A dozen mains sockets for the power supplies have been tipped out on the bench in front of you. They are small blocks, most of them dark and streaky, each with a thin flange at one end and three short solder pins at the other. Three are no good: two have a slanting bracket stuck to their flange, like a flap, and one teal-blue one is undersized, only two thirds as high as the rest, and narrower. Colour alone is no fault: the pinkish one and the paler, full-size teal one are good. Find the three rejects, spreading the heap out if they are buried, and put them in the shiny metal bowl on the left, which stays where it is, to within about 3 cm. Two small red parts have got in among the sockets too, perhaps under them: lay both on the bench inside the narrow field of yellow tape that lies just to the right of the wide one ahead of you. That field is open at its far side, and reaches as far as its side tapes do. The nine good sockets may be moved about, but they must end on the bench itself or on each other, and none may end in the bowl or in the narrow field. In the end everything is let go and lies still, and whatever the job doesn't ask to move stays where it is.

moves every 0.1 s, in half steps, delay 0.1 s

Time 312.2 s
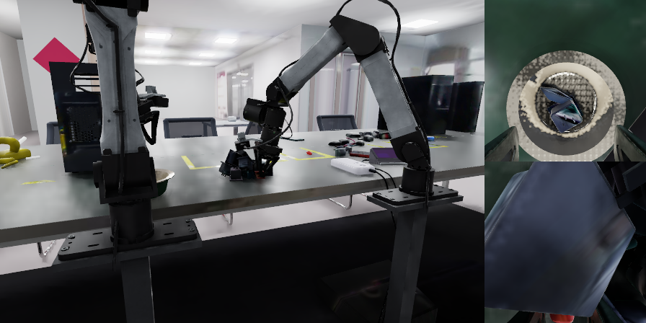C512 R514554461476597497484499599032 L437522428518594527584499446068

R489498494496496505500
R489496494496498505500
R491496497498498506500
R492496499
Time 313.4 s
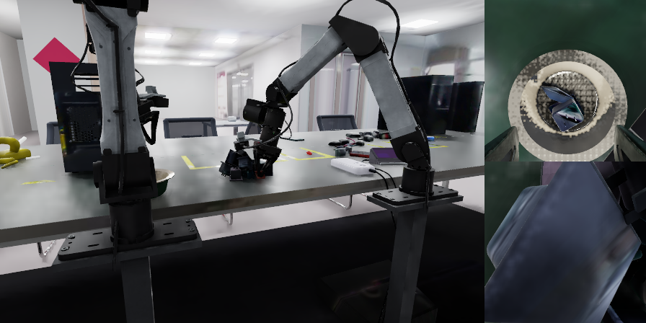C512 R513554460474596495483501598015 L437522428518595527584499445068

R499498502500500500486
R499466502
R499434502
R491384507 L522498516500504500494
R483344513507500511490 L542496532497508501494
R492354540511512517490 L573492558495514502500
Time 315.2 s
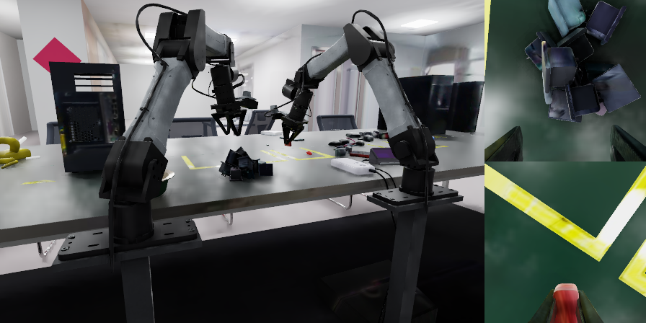C512 R545538517474594523563499577015 L494522471518598509553498415062

R600514659507580505490 L503508520
R591518637505574504490 L493504508501496503500
R582520615504568501490 L490504505
R555540571502546501490 L490506503
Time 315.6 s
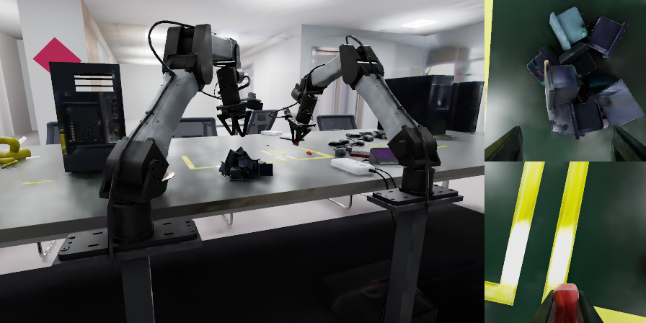C512 R557541541481592534587500550015 L496523474518598509552498415062

R537556543503530499490 L490506503
R524560521503518499490 L493506502
R523560508499514496490 L493506502
R527552497496512494490 L496504501
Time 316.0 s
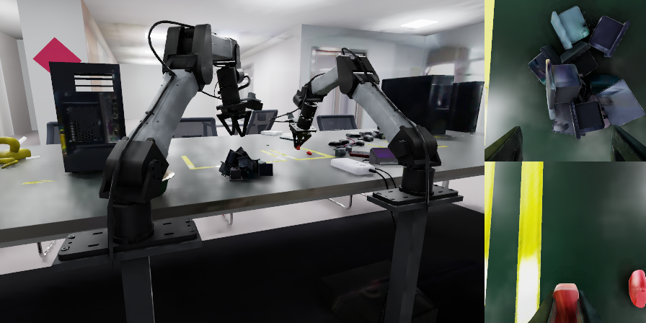C512 R560549549483591539592500539015 L496523474517598509553499415062

R527536497496510494490 L497504501
R523524500496510494490 L500504500
R523518502498508495490 L500504500
R523518502498508495490
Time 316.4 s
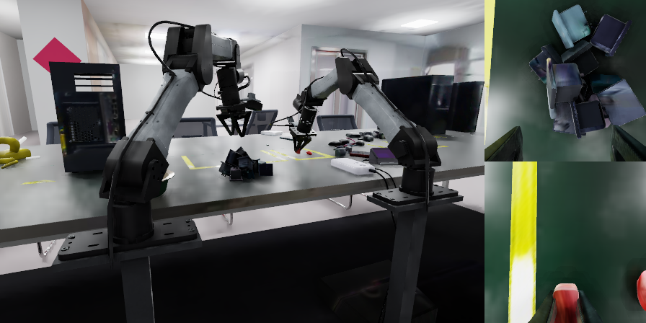C512 R560551548484591538592500538015 L496523474517598509553499415062

R522514504499508496490
R520514503499508497490
R516512502499506497490
R511510498
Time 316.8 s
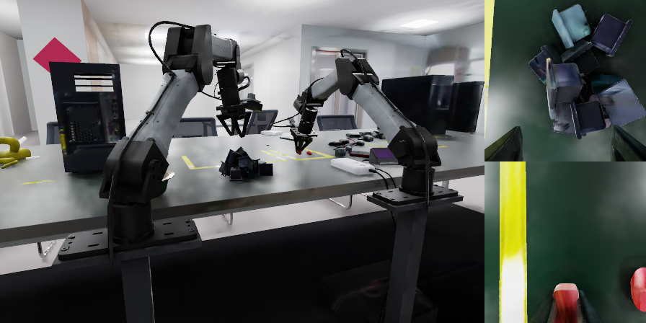C512 R562552549486592538593499536015 L496524474517598509553499415062

R503506499
hold
hold
hold
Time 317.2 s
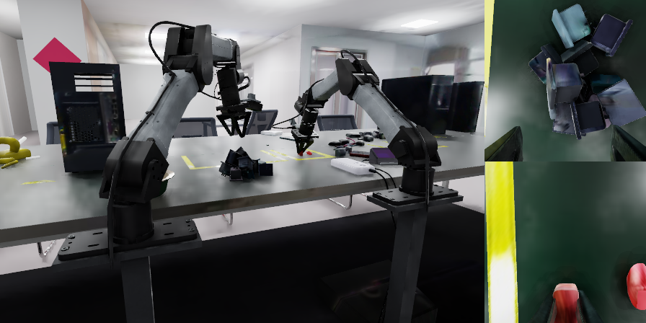C512 R563553548487592537594499535015 L496524474516598509553499415062

R498498499500500500518 L507522505500496500494
R498498499500500500518 L514546507500492500494
R498478499500500500514 L516566504497492501500
R498458499 L515568499497494503500
R497424503 L516552497
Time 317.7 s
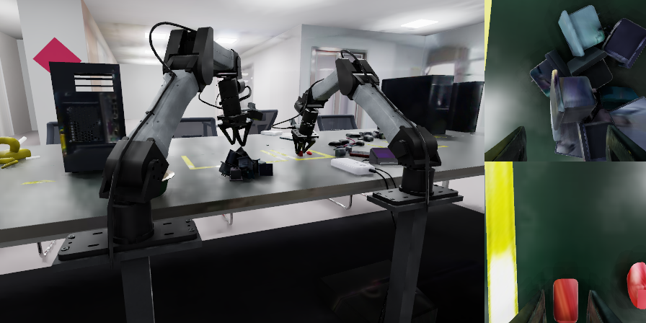C512 R564554547488593534594499535031 L497534477516598510557499418057

R495392515508500503500 L514546497
R493392519509500503500 L510540495
R495410515509500503500 L510540495
R496446511508500503500 L506528494
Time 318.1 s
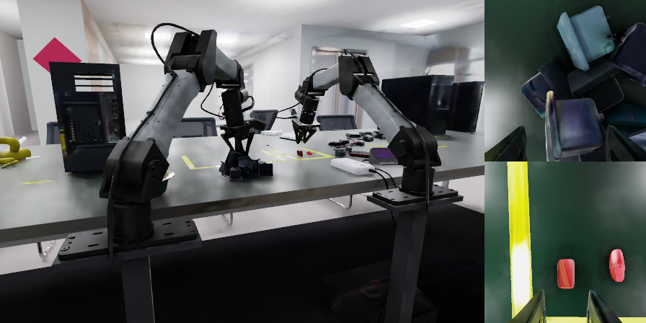C512 R563540548488593535594499535031 L499540478516598511557500418057

R495476507 L505518491
R497488503 L500514494
R497488503 L500514494
R497484503 L500514494
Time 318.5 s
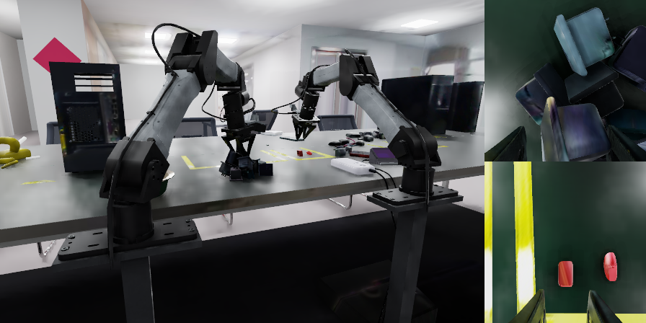C512 R563538548488592537594499534031 L500541478516598511557500418057

R496482505 L499510496
R496484505 L497506497
R497490503
hold
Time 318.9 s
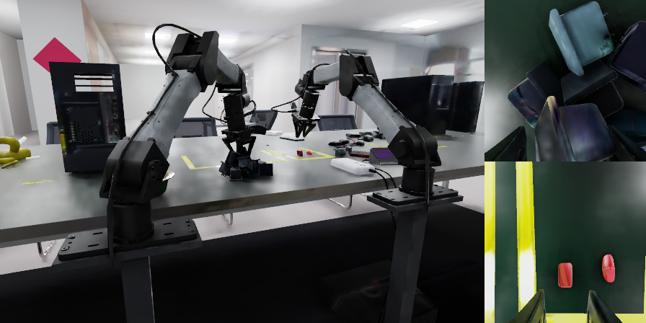C512 R563536549487592538594499534031 L500543477515598510557499418057

hold
hold
hold
L501498503501500498460
L502498501501500498460
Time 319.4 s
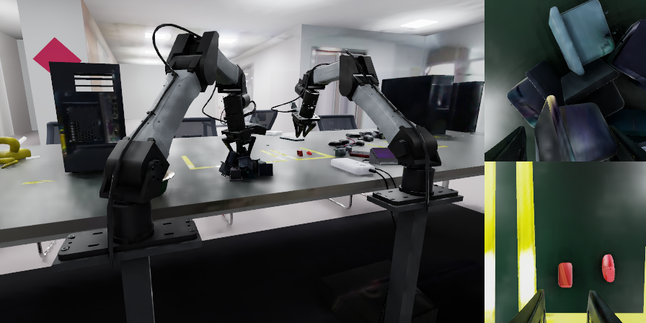C512 R563536549487592538594499534031 L500543477515598510557499418048

L502498501500500500460
L500498500500500500460
L500496500500500500460
L504470501
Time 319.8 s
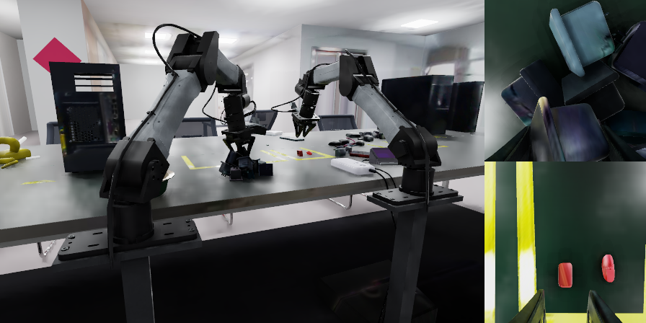C512 R563536549487592538594499534031 L500543477515598510557500418048

L507442505
R485496477498498499475 L508396513510500495490
R470492455494496498475 L510366519522500491490
R448484415491492495490 L490380503524496492490
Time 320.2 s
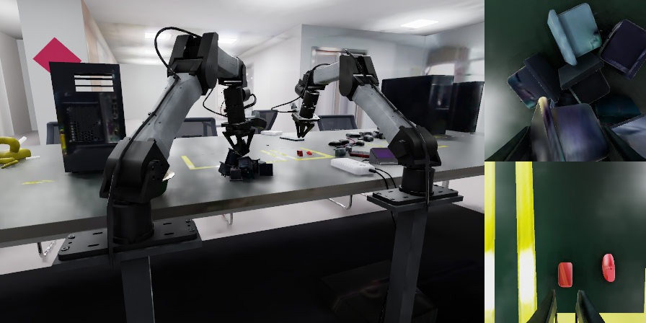C512 R563539547488593534594499534004 L500533477515598509557499418048

R422456391495488496500 L469400485522492491490
R409428380501488498500 L429428449515482493490
R409422380503488499500 L392446427510474495490
R419436377501492498500 L366464413503468497490
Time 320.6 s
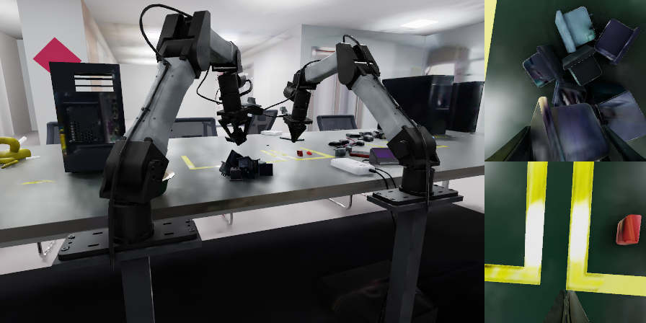C512 R550537530488596526591500542002 L494527472516598515560502420048

R423452372498492495500 L362476410501466498490
R427462367494494494500 L367484409501466498490
R427464367494494494500 L371486409503468499490
R428466370495494496500 L371486411504468499490
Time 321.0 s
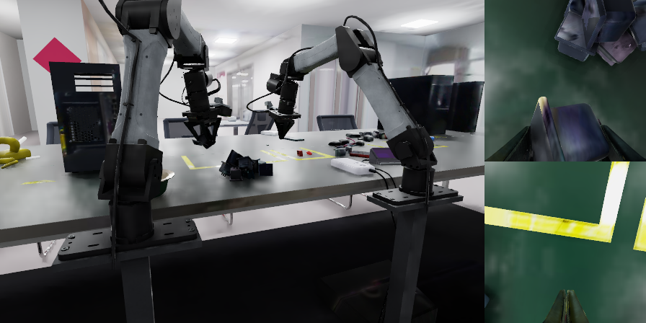C512 R535532509489597521587499549002 L471528456513598514575500434048

R428468370495496496500 L373488411504470499490
R430472370495496496500 L376490415504472499490
R430476370497496497500 L381494417504476499490
R431480373497498497500 L412510438504486499490
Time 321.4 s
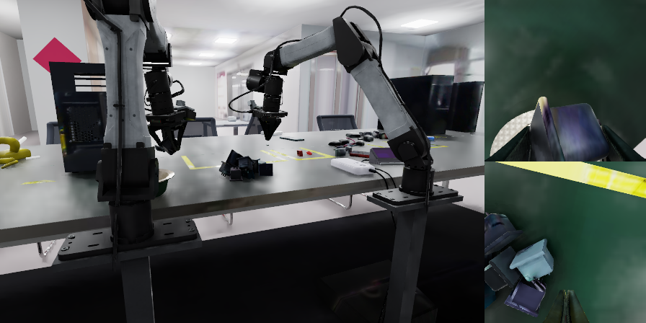C512 R520531487492599514584499555002 L448529440509599513588498452048

R434482376496498499500 L441524457506494500490
R448480403 L477542481506502500490
R458480429501502503500 L493552489507504498490
R479480465 L501544496507504498490
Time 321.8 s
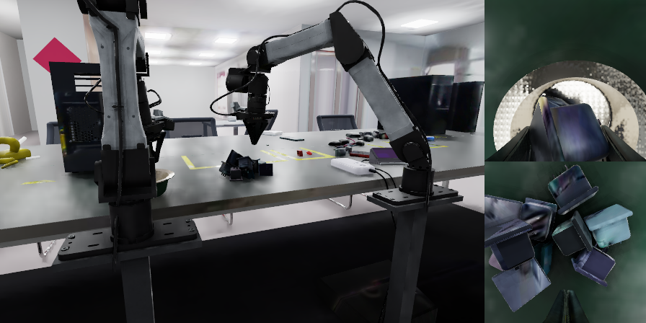C512 R509531467493599510581499559002 L437536433507599515591499458048

R490482488503504503500 L503540492
R499488497 L503522497
R501490498 L503510497
R501490498
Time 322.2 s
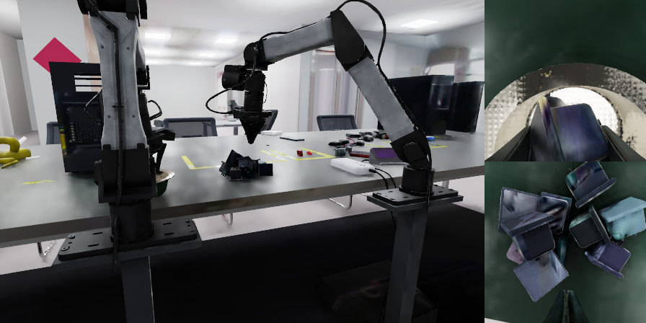C512 R507530464493599510582500557002 L438543432507599516591500458048

R501490498
R501490498
R501492498
R501492498
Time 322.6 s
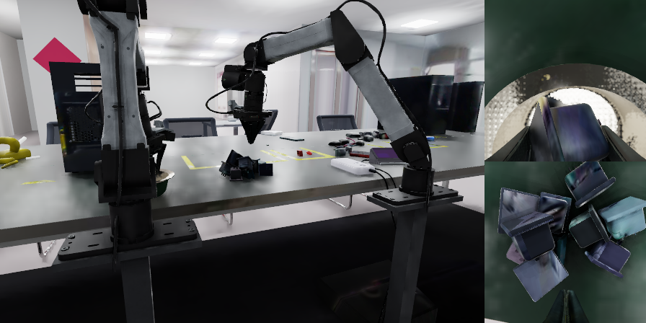C512 R507530464493599510582500557002 L438543432508598516591499458048

R501492498 L500496500
R503492499
R502492501 L500496500
R502492501 L499496502
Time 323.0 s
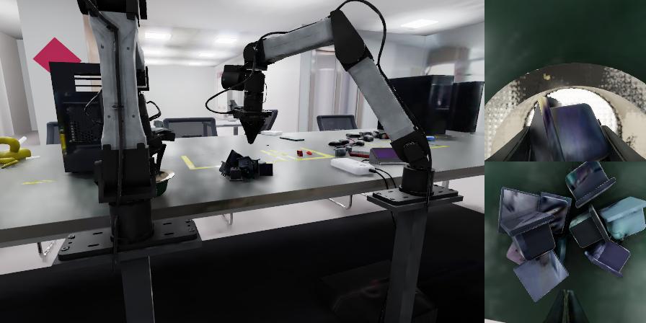C512 R507529464493599511582499557002 L438543432509598516590499457048

R500492500 L499496502
R500494500 L499496502
L499496502
L499496502
L499496502
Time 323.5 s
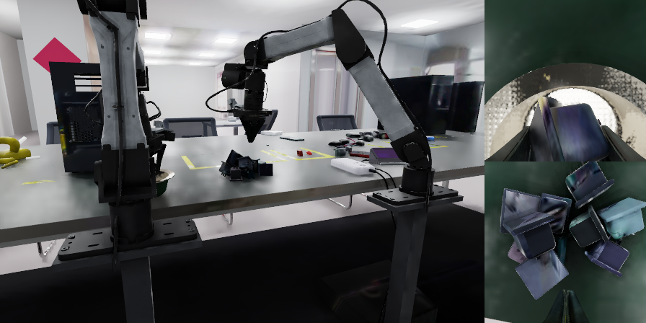C512 R507529464493599511582500557002 L438543432509598516590499457048

L499496502
hold
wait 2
R501526503 L500498500500500500521
R502552507 L500498500500500500521
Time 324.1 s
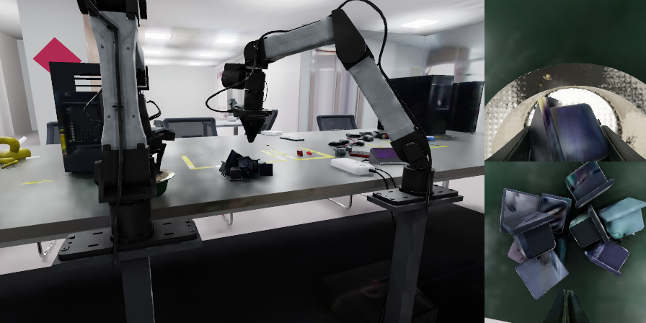C512 R507529464492599511582500557002 L438543432509598517590499457050

R505578508 L500498500500500500517
R512592509498500495500
R512586507496500492500 L500472500
R514582503496500492500 L500442500
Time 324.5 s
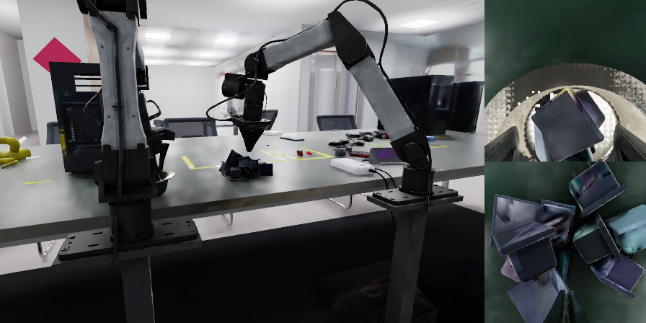C512 R506537465490599513582501557002 L438542432509598516590499457067

R510568489496500492500 L485402501
R513562471495500490500 L471378502510500502500
R509548458495500490500 L435390479517500500500
R502536448496500494500 L407410456522502497500
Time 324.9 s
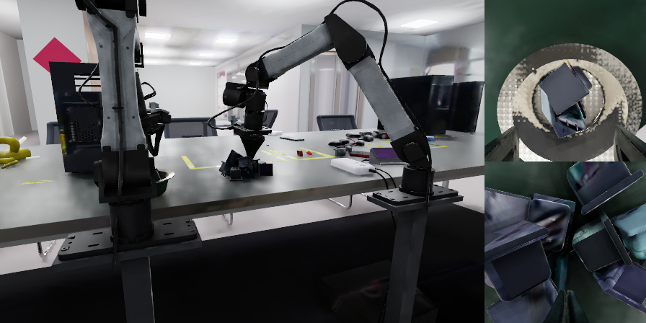C512 R507543463491599512582500557002 L435528429510598516591498459067

R498522446 L390430435521506495500
R501510449 L388436432524514494500
R506476477 L393438436525518494500
R513452500 L394438440527520495500
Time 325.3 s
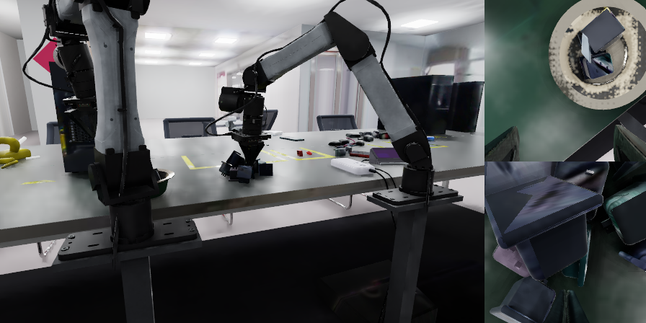C512 R506545455493599511581499559002 L416516416512596525594497466067

R518446521500506513536 L414454456523522496500
R504444536501508532536 L430472470518522496500
R504462529501508528517 L465486492514520497500
R513494511496502511500 L483496505510516497500
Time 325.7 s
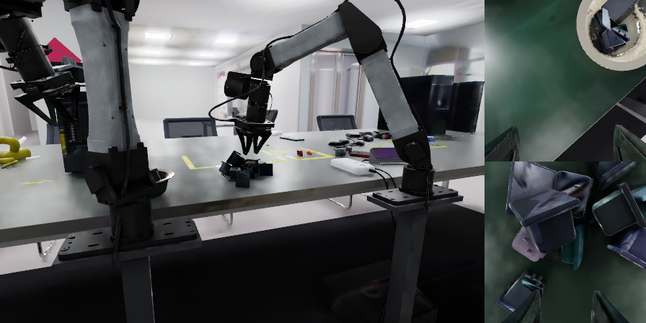C512 R507535458484598514583506556037 L401507406515593533593499462067

R508520496492498499500 L497500509505510498500
R506528494492498497500 L497502509503506497500
R506526496492498497500 L495504507
R506526496492498497500 L495504507
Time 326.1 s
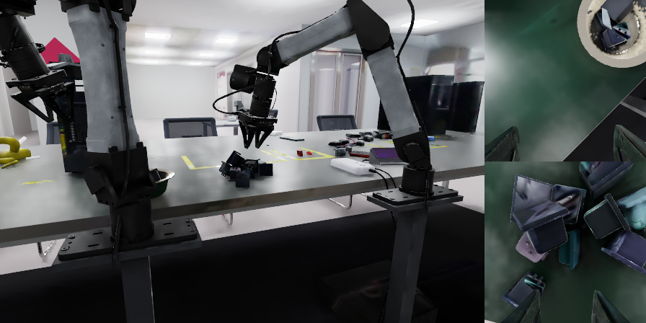C512 R508533459480597514583509555038 L401507406516592535591500458067

R503522497494498498500 L498504506
R503518499 L499502504
R504514501
R501512503
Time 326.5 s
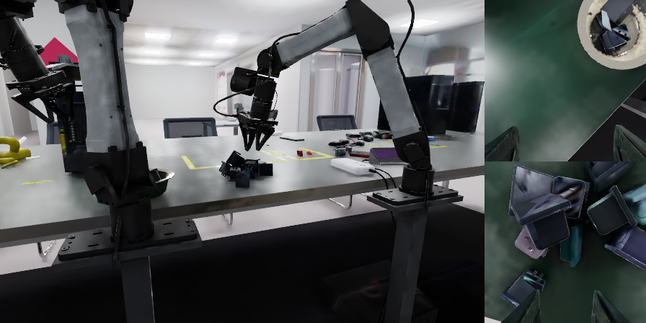C512 R508534458480597512583510555038 L400507407518592536590499457067

R501510503
R501510503
R500506500
R500502500
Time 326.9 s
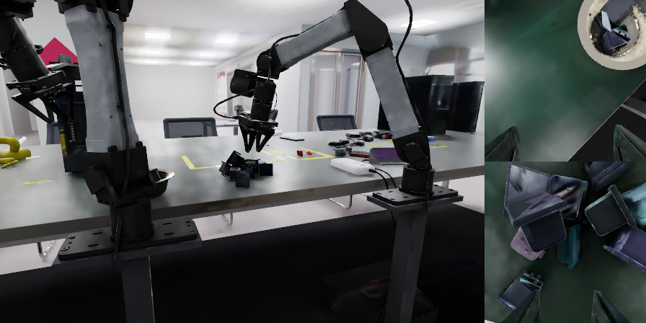C512 R508535458481597512583510555038 L400507407518592536590499457067

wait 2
R498524499
R496546501
R496566501
R494572500
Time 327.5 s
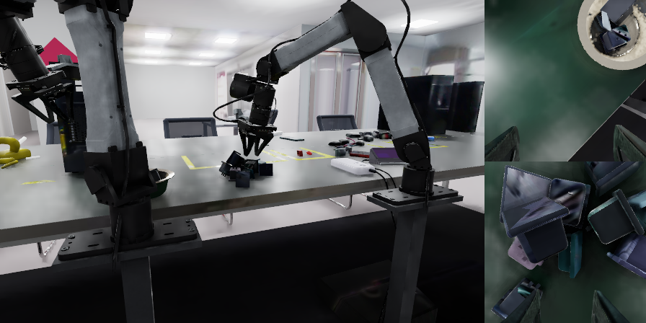C512 R507540459480597512583510555038 L400507407518592536590499457067

R493562502
R493550502
R493540502
R493534502
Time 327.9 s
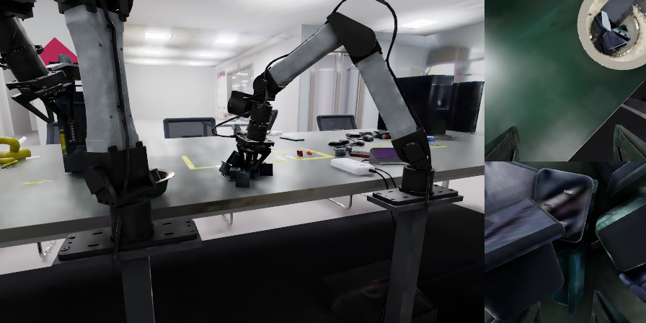C512 R506551459481597511583510555038 L400507407518592536590499457067

R497522501
R500512500
R500506500
hold
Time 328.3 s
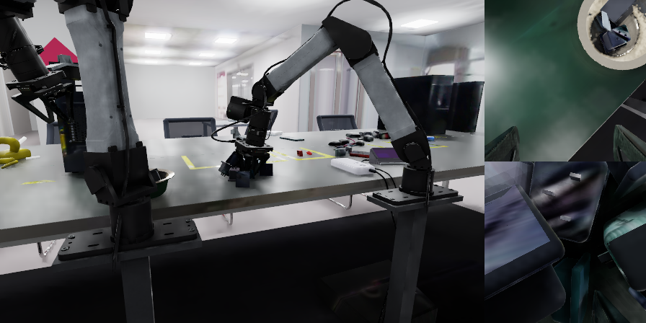C512 R505554459481598511583510555038 L400507407518592536590499457067

hold
hold
R500502500501500498462
R500502500501500498462
R500502500500500500478
